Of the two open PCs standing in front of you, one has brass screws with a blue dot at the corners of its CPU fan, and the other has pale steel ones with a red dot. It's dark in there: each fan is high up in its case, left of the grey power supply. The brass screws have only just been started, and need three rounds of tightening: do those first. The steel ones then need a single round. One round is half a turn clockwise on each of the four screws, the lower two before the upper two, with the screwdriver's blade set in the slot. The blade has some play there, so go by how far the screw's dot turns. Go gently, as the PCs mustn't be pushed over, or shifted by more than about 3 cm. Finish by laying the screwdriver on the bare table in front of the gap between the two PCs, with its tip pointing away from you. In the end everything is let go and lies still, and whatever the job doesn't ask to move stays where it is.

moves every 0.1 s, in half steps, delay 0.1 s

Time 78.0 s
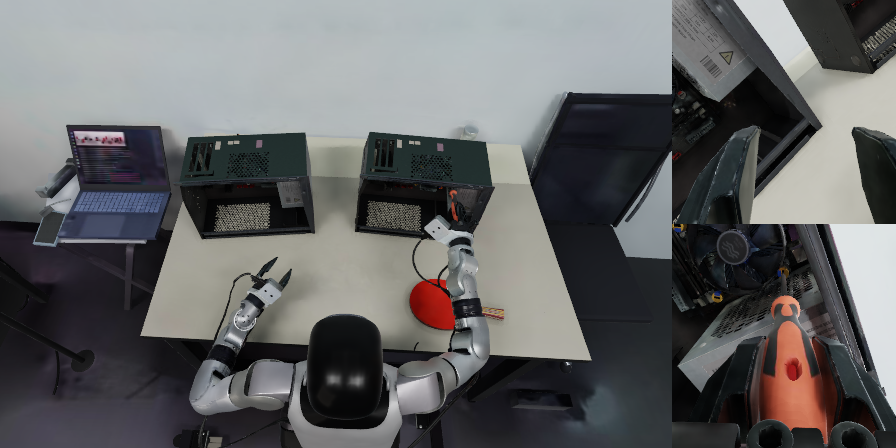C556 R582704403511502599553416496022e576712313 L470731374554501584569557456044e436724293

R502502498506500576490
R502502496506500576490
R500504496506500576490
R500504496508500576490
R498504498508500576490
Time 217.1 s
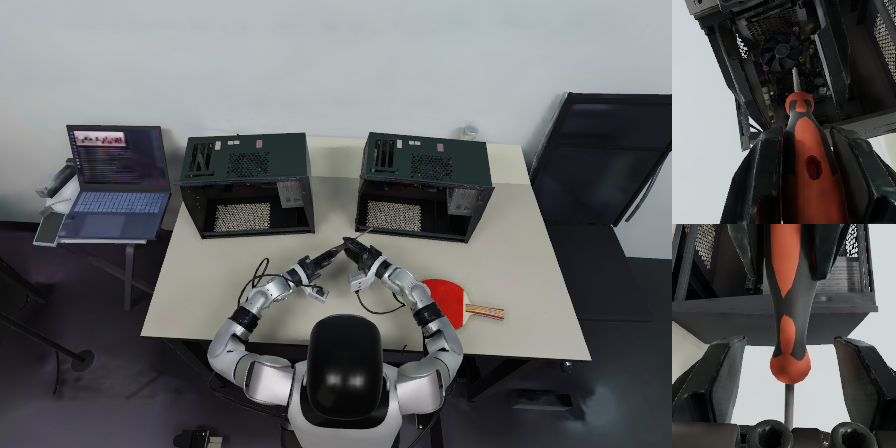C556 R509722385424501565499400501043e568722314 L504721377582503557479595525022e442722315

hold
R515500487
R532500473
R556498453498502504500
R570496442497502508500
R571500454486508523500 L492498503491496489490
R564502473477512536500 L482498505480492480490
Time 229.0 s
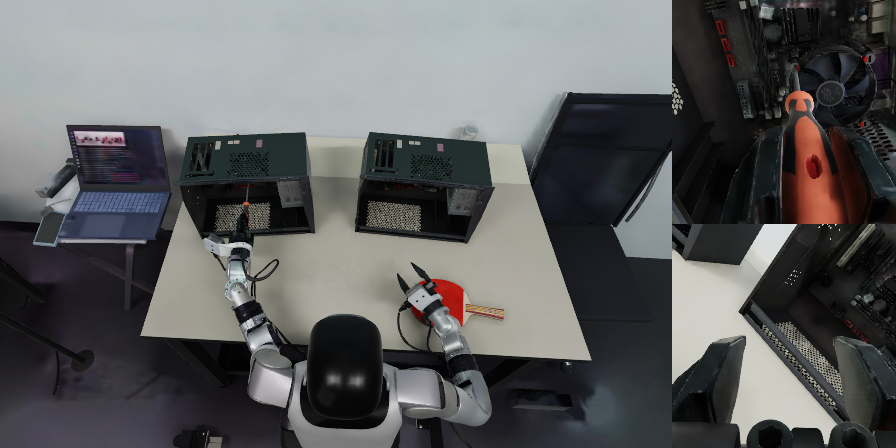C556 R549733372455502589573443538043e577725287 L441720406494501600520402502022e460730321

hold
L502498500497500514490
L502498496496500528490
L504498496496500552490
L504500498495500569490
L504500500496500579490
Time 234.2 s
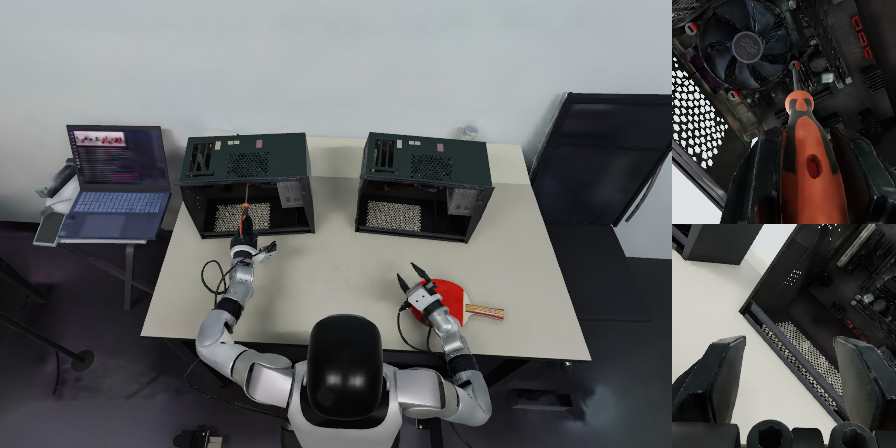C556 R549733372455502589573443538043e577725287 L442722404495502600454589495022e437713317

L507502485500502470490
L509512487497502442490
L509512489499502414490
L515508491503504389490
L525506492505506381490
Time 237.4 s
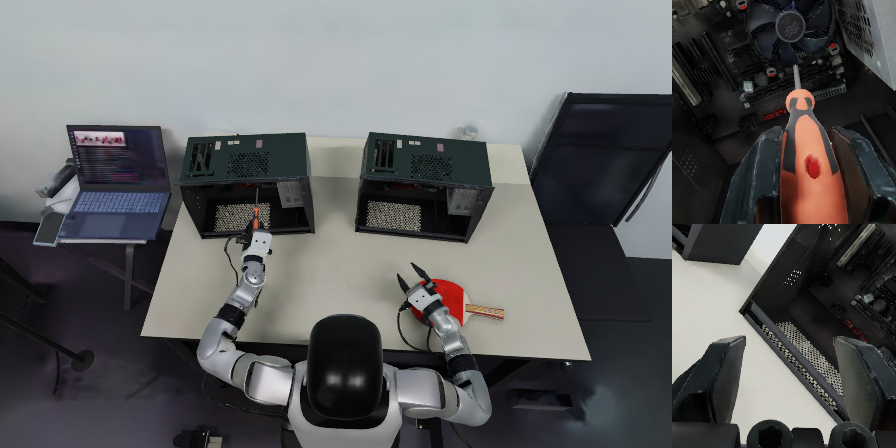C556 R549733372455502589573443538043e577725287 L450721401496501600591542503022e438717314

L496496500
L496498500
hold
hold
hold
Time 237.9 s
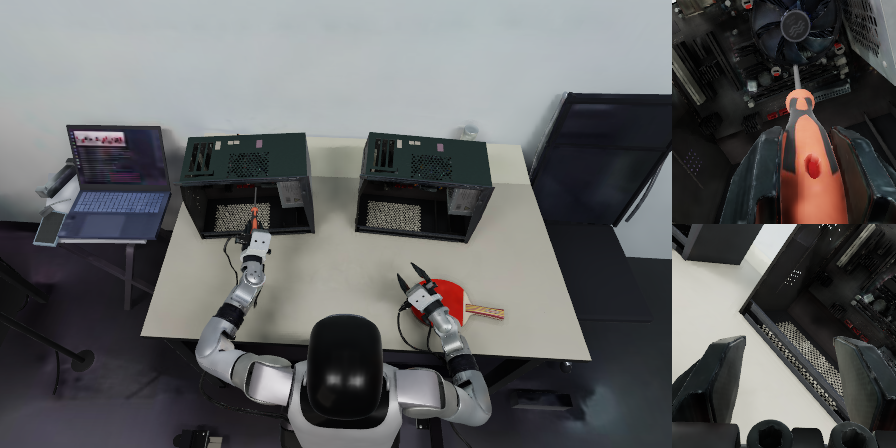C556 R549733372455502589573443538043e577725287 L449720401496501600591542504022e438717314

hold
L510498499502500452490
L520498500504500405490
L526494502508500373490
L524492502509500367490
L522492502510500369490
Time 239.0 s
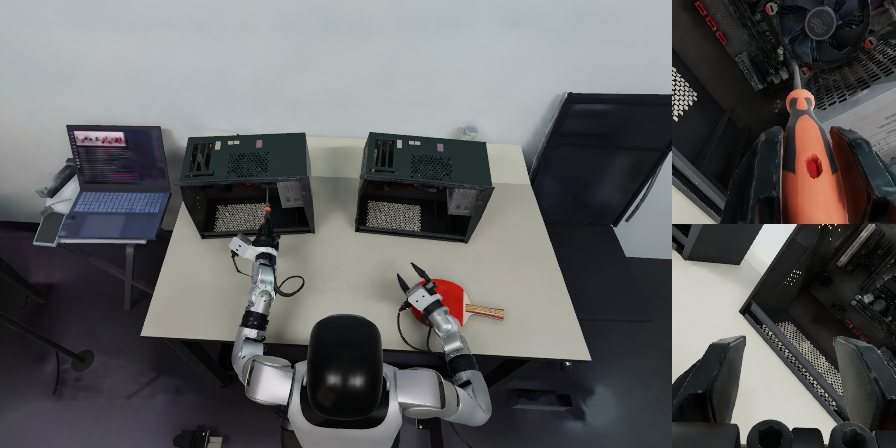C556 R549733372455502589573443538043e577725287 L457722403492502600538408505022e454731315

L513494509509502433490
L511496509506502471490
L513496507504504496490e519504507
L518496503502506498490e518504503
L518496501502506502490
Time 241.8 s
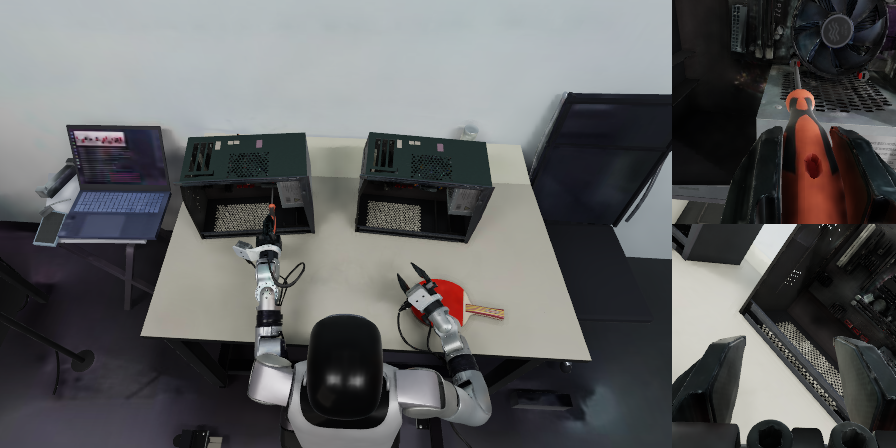C556 R549733372455502589573443538043e577725287 L459722405493501600494400501022e464734317

hold
L500500502
L502498504
hold
hold
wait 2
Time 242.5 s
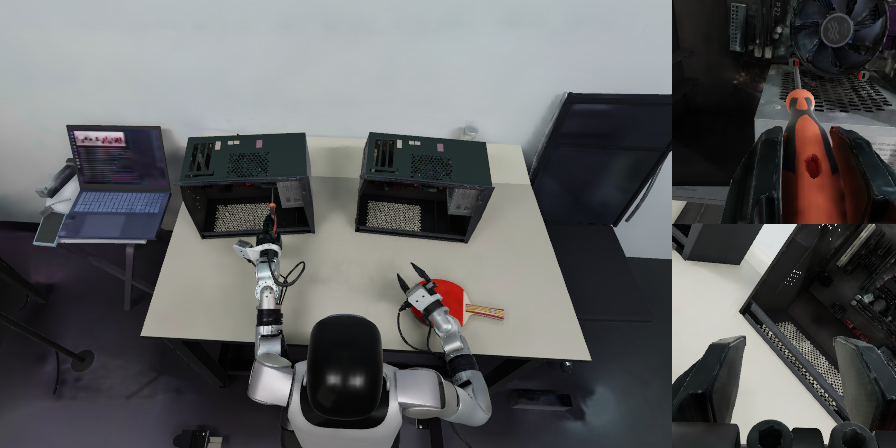C556 R549733372455502589573443538043e577725287 L459722405493501600494400501022e464734317

hold
L500502504
hold
hold
hold
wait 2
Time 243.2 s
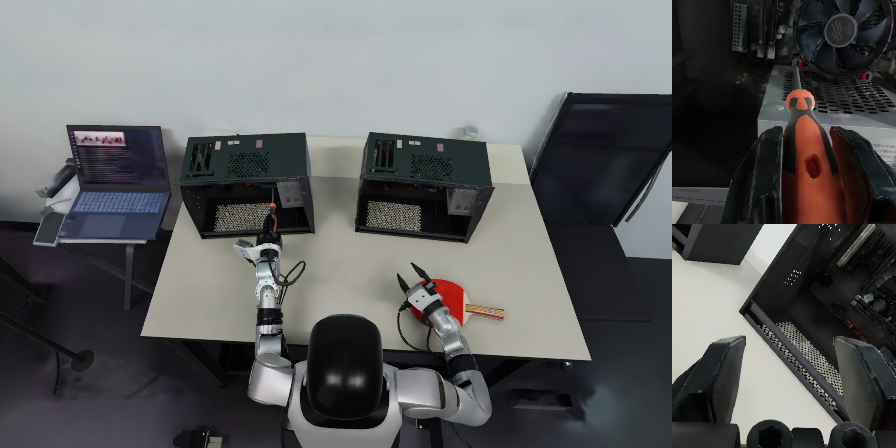C556 R549733372455502589573443538043e577725287 L459722406493501600494400501022e464733318

hold
L500498502
hold
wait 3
L498500504
L498500506
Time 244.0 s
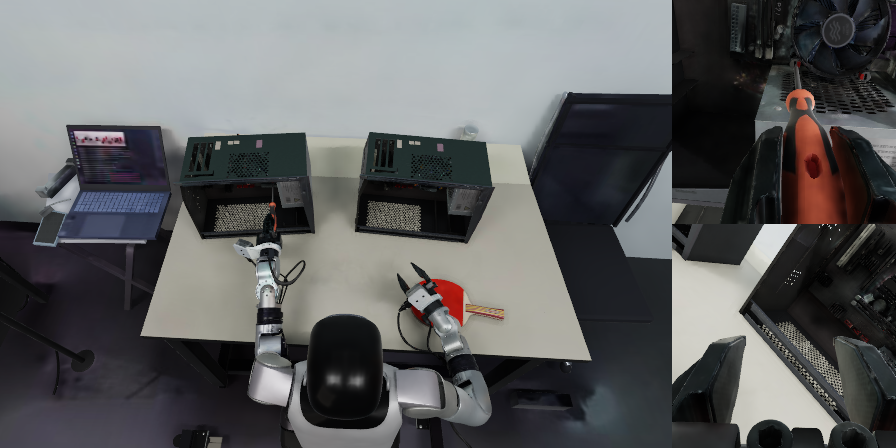C556 R549733372455502589573443538043e577725287 L459722406493501600494400501022e465733318

L500500504
Le510500503
hold
hold
hold
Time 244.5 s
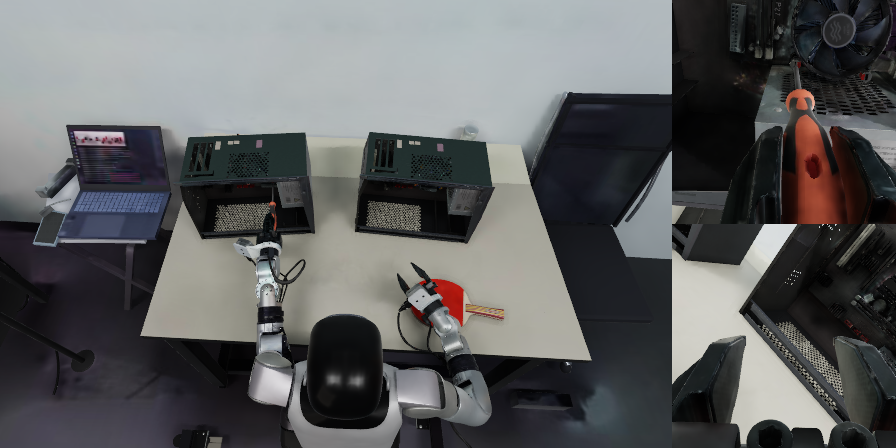C556 R549733372455502589573443538043e577725287 L459722407493501600494400501022e465733319

hold
hold
L500500502
L500500504
hold
hold
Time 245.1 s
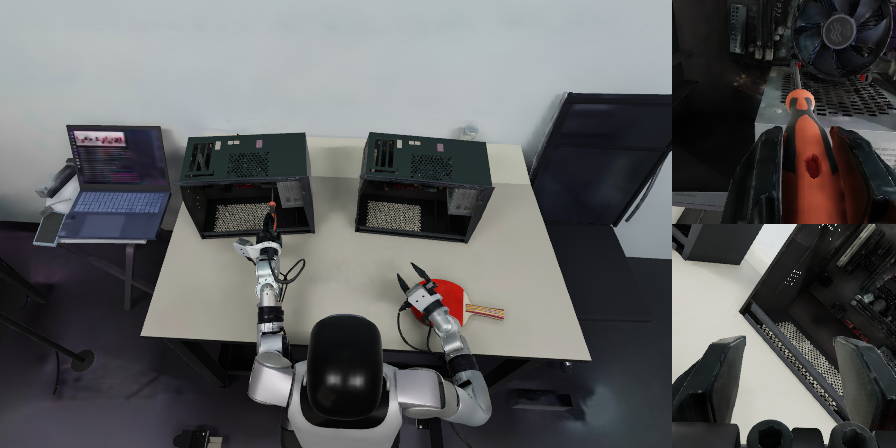C556 R549733372455502589573443538043e577725287 L459722407493501600494400501022e465733319

hold
hold
L500500498499500514490
L502500496498500528490
L502500496496500552490
L502498498495500569490
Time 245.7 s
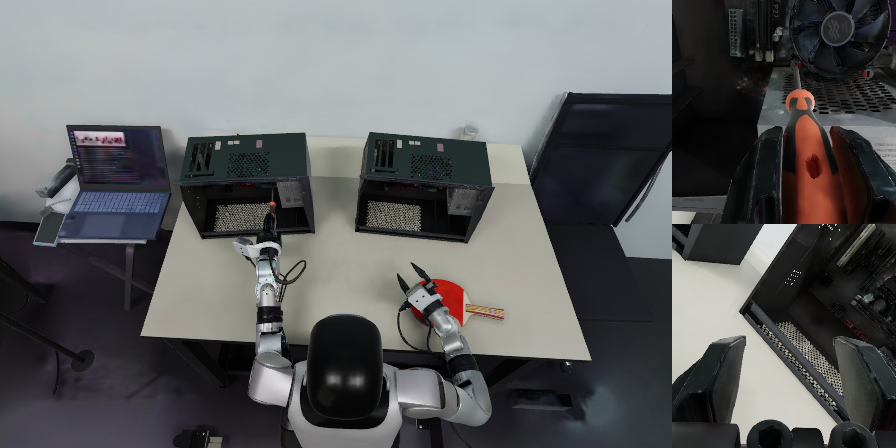C556 R549733372455502589573443538043e577725287 L459722407493501600509400502022e463733319

L504500498496500579490
L506502500496500581490
L506502500495500583490
L504502500495500583490
L504504498494500581490
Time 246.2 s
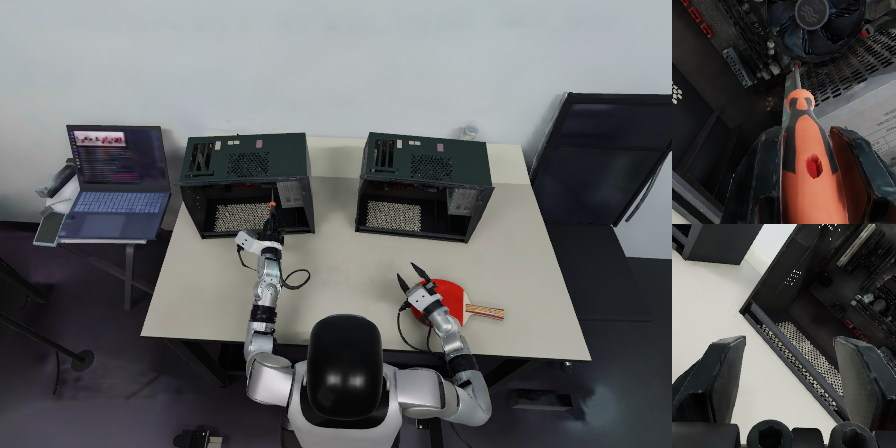C556 R549733372455502589573443538043e577725287 L460721407494501600565424505022e457730318

L502504498494500581490
L502504500494500581490
L502504500494500581490
L500504500496500581490
L500504500496500581490
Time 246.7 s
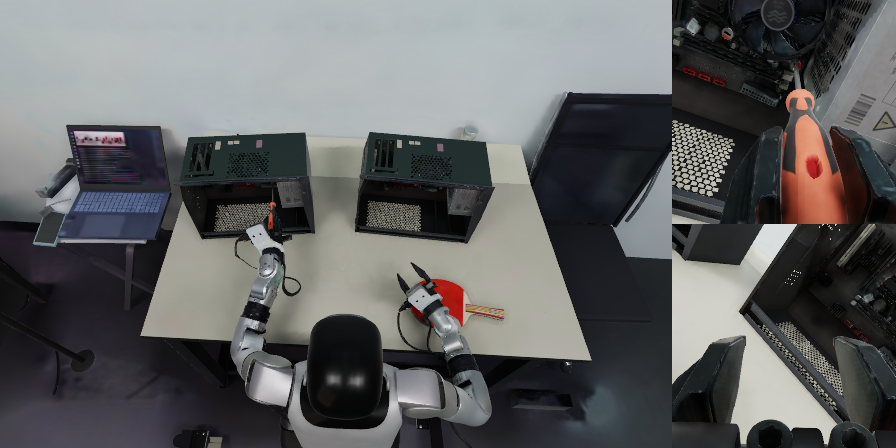C556 R549733372455502589573443538043e577725287 L461721406495501600597476505022e451726319

L498504500496500581490
L498502500494498579490
L498502500496498579490
L496502498496498579490
L496502498496498581490
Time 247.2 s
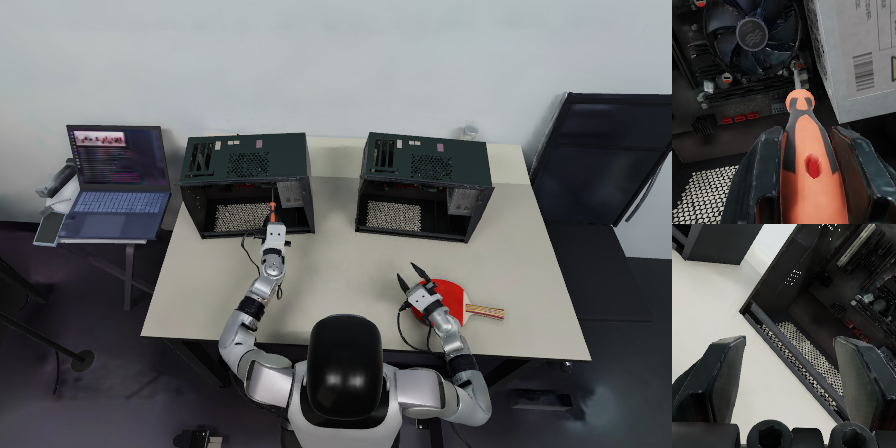C556 R549733372455502589573443538043e577725287 L461722407495501600593537504022e446721321

L496502498496498581490
L496502500496500579490
L496502500496500579490
L496500500496500579490
L496500500496498579490
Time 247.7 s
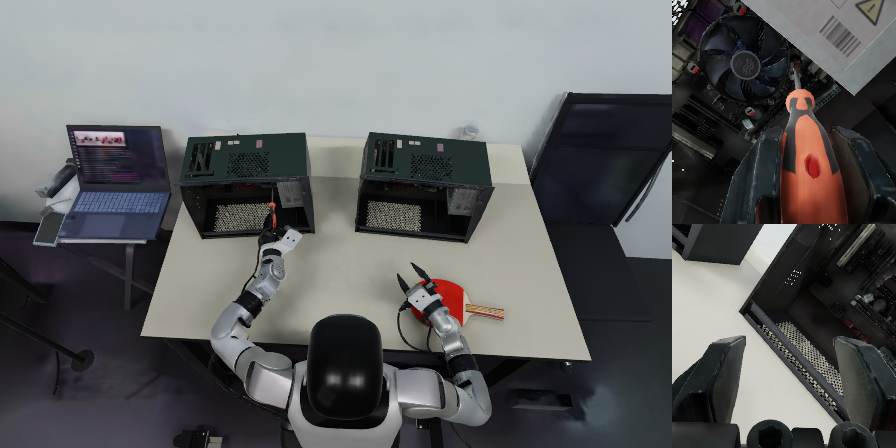C556 R549733372455502589573443538043e577725287 L461723407496502600554584500022e444715323

L496500500496498579490
L494500498496498581490
L494500498496500581490
L494498500498500580490
L494500500499500564490
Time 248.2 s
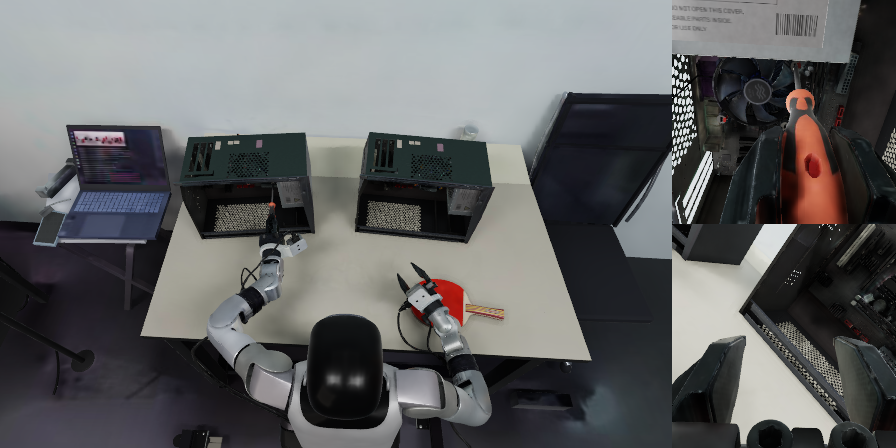C556 R549733372455502589573443538043e577725287 L461723406495504600495600496022e443709326

L494498500500500550490
L492496501500498528490
L490494503501496512490
L492492503
L492494503
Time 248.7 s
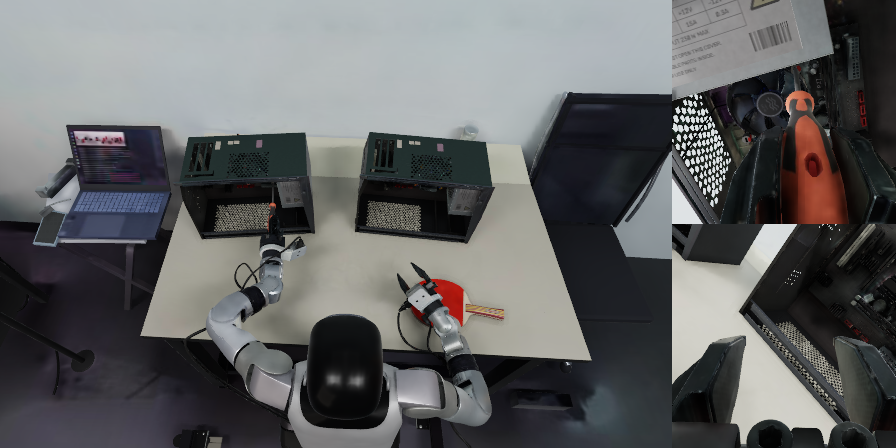C556 R549733372455502589573443538043e577725287 L461724406496504600472596495022e444707327

L492494503
L492494503
L492494503
L494494502
L496494502
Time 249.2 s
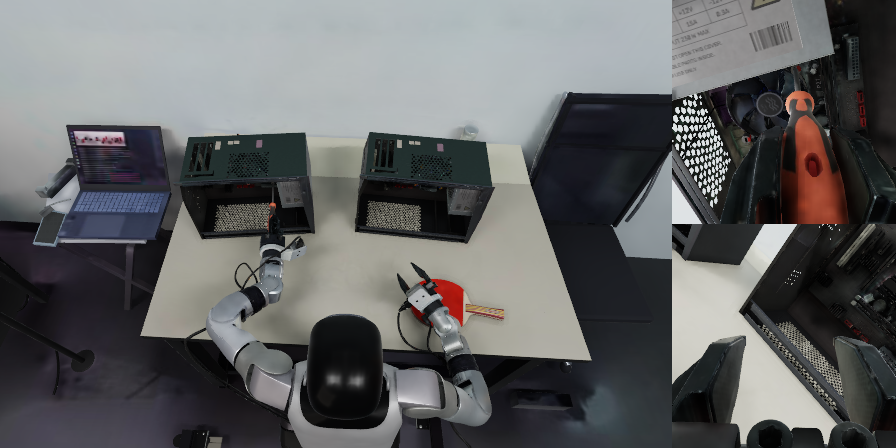C556 R549733372455502589573443538043e577725287 L461724406496504600473596495022e443707327

L498494502
L498496502
L500496494503500488490
L499494488504500474490
L499494484503500468490
L499494484504500470490
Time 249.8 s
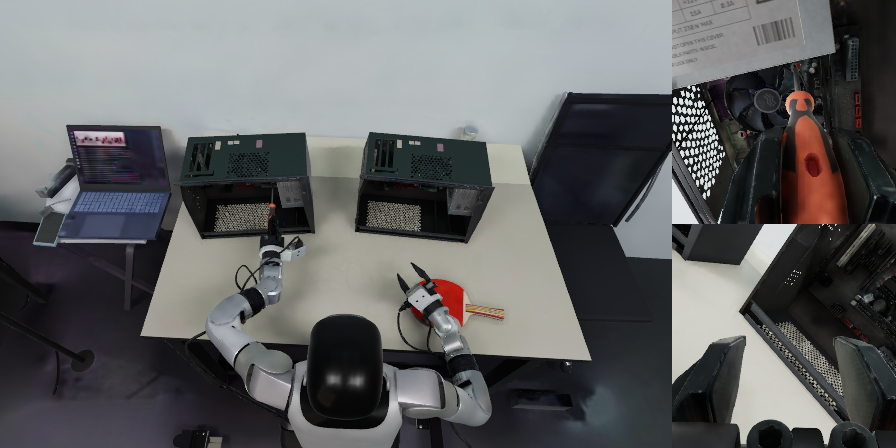C556 R549733372455502589573443538043e577725287 L461723405496503600483599496022e442709325

L497490486503500444490
L491486489505500413490
L483474491507500387490
L481460491510500377490
L477448494512500369490
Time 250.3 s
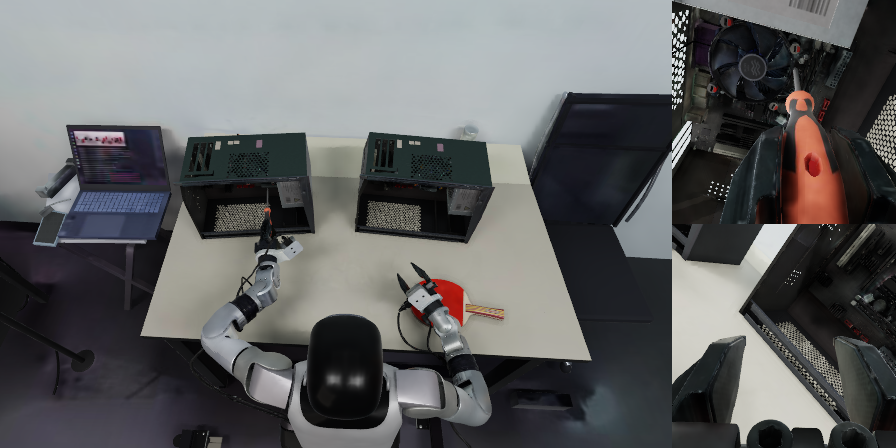C556 R549733372455502589573443538043e577725287 L457723402495504600544590499022e440713320

L473442494513500365490
L472440496513502361490
L469440494513502359490
L468438497515502356490
L466444497513502357490
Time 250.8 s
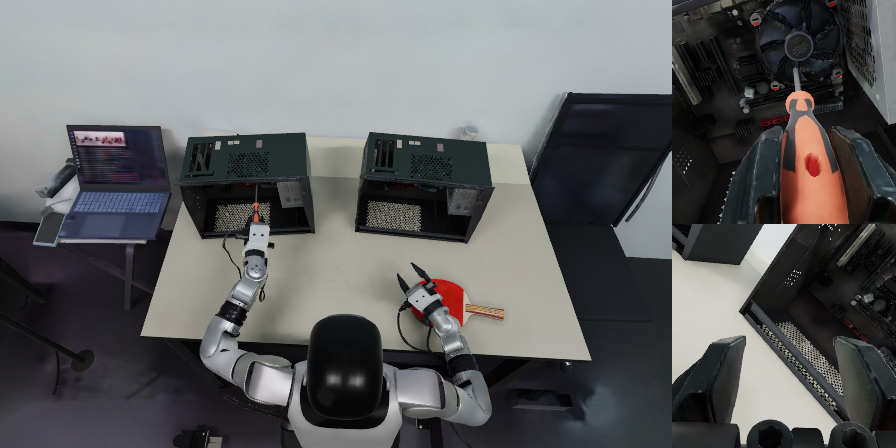C556 R549733372455502589573443538043e577725287 L450712401494502600599509506022e440719315

L468450499511502361490
L470456498511502363490
L478464502509502367490
L484466503512504371490
L494474504510504379490
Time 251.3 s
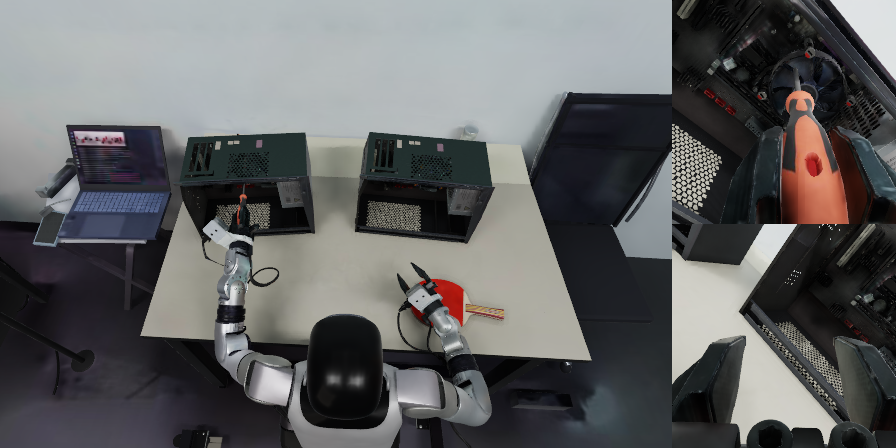C556 R549733372455502589573443538043e577725287 L442705402491502600558419507022e446724317

L502482504511506385490
L509486507508506429490
L511488509506506469490e532502524
L515490507502506496490e521500516
L516492503502506504490
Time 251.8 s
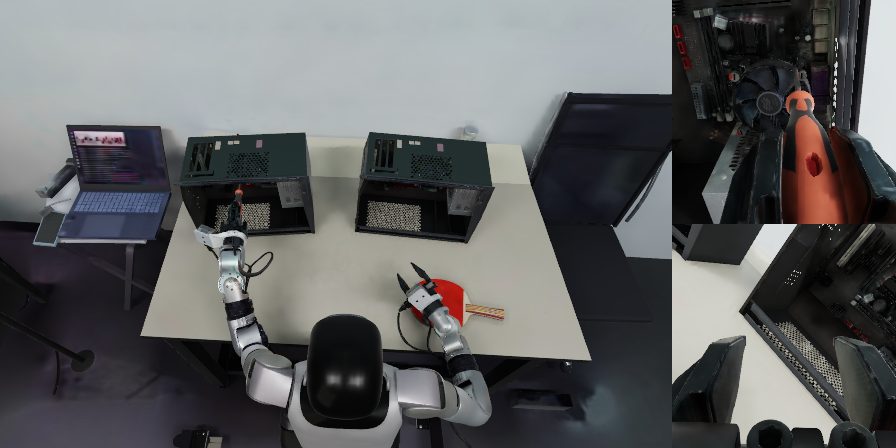C556 R549733372455502589573443538043e577725287 L440704403492502600509400503022e453726321

L514490501502506506490
L522488502502506504490
L522488502502506504490
L522486502504506506490
L522488502504506506490
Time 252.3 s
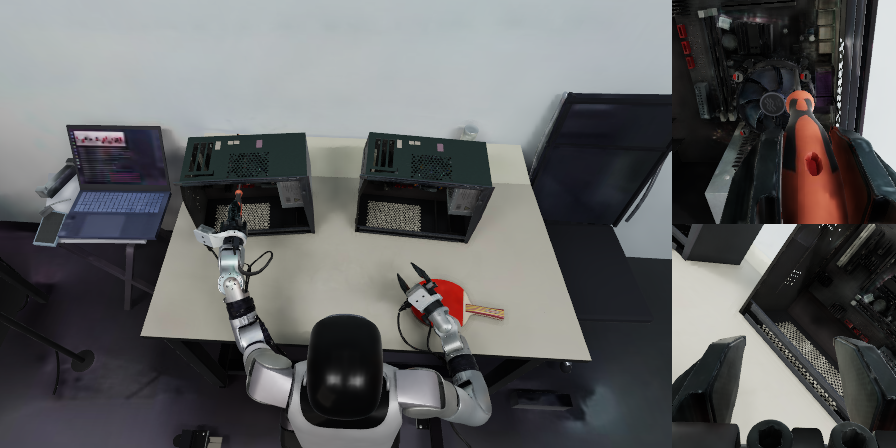C556 R549733372455502589573443538043e577725287 L440704403491503600510401504022e454726322

L514490501504504504490
L506494500
L502496500
hold
hold
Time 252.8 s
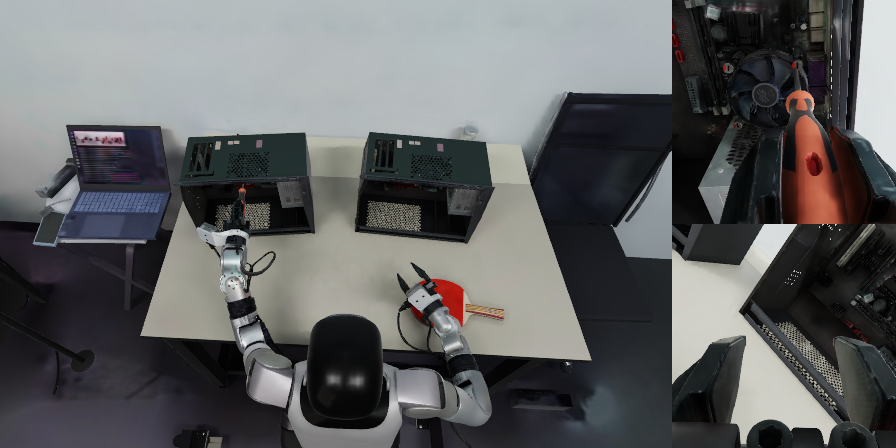C556 R549733372455502589573443538043e577725287 L442703403493501600512401502022e454726323

hold
L500498502500500498490
L498498504500500496490
hold
L498504502e508500505
Le508500505
L496504500
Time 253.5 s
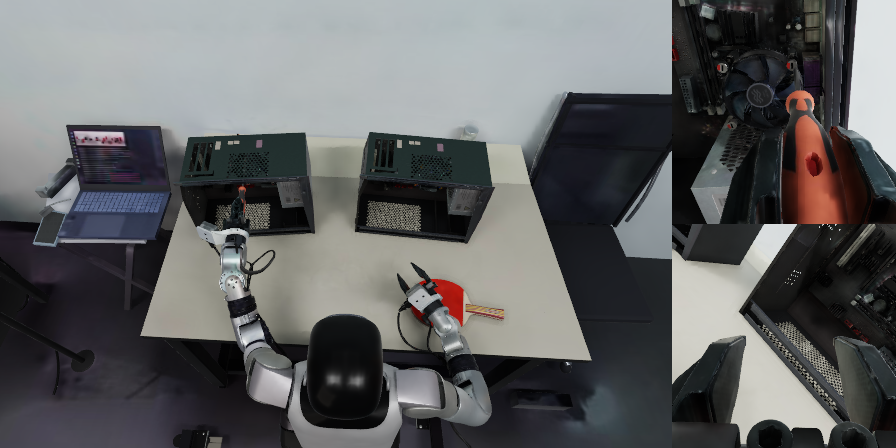C556 R549733372455502589573443538043e577725287 L442701404493500600510400501022e455725323

L498506500
L500506500
hold
hold
hold
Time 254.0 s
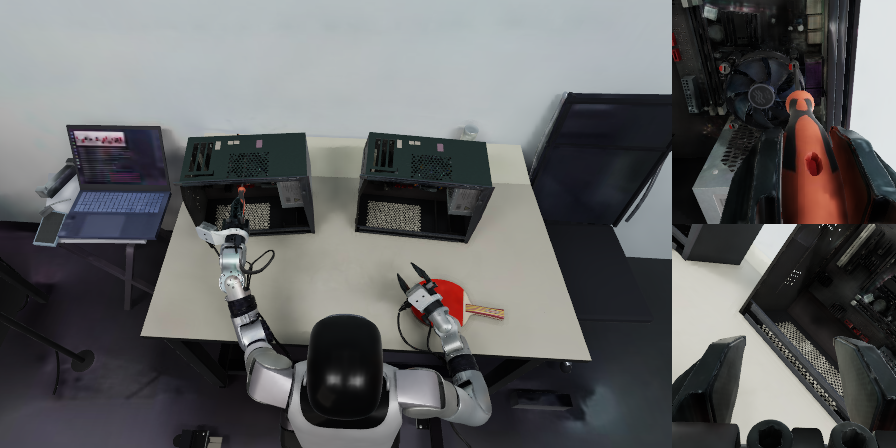C556 R549733372455502589573443538043e577725287 L441702404493501600510400502022e455725323

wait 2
L500500502
L500498504
L500498504
L502496502
hold
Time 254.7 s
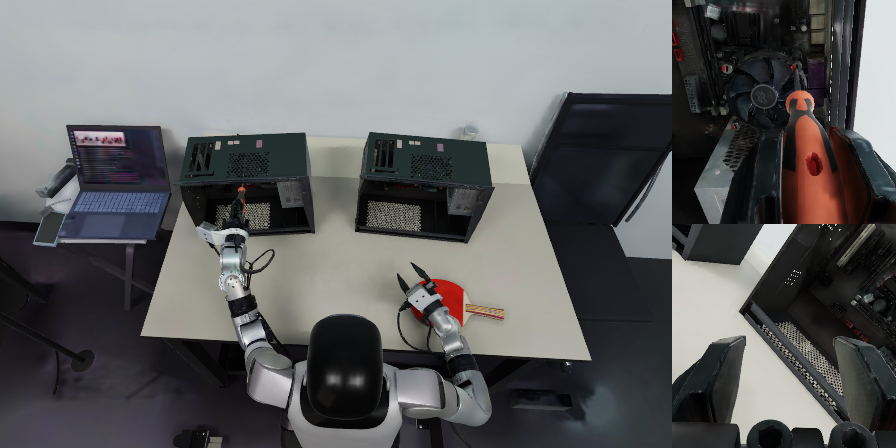C556 R549733372455502589573443538043e577725287 L441702404493502600509400502022e455725324

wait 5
L500498502
L500500504
L498500504
L498504502
L498504502
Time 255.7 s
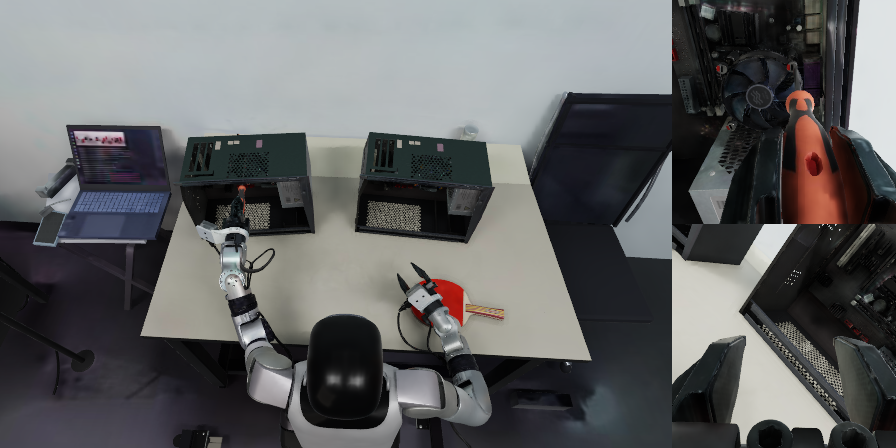C556 R549733372455502589573443538043e577725287 L441702405493501600509400501022e455725324

hold
hold
hold
hold
hold
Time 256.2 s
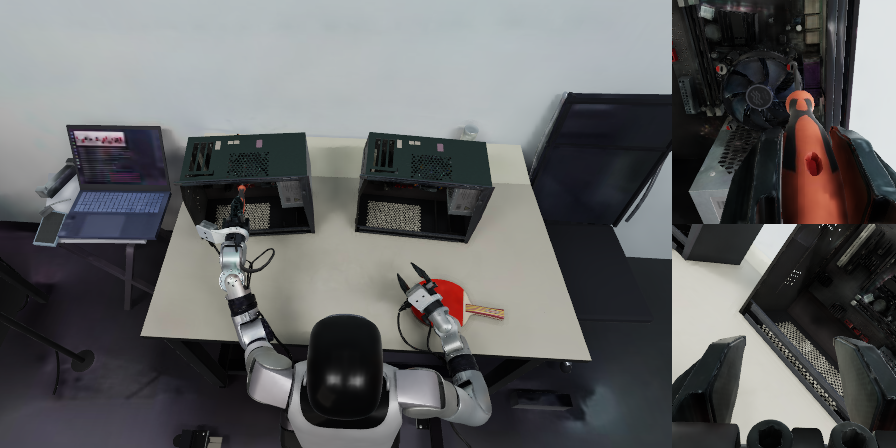C556 R549733372455502589573443538043e577725287 L441702405493500600510400501022e456725324

L500504496
L501502492
L501502488
L501502488
L502498496e519504507
L502498502e521500512
hold
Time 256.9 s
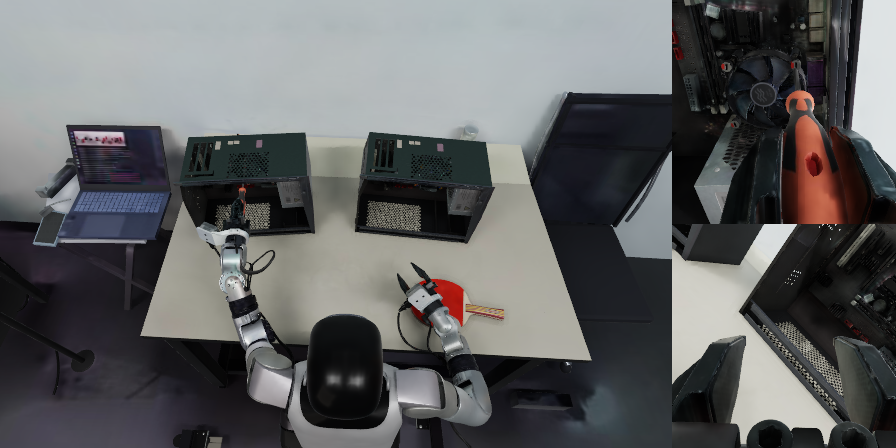C556 R549733372455502589573443538043e577725287 L442702404494501600510401502022e456726324

L494502500
hold
hold
L502496500
L502496500
